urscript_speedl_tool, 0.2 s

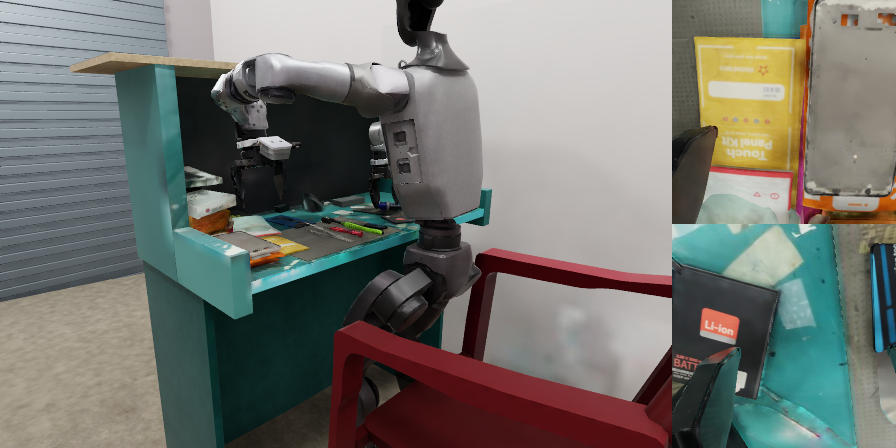R 128 218 1047, 8 99 -7, -81 3 -58, 63. L -144 158 809, 12 98 -14, -74 0 -67, 81. Camera 276, 0 25 97, 100 0 0

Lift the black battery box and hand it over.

speedl(in_tool([0.024, -0.170, 0.024, 0.05, -0.98, 0.71]), a=5) # right
rq_move(1) # right
speedl(in_tool([0.000, 0.000, 0.000, 0.00, 0.00, 0.00]), a=5) # left
rq_move(0) # left
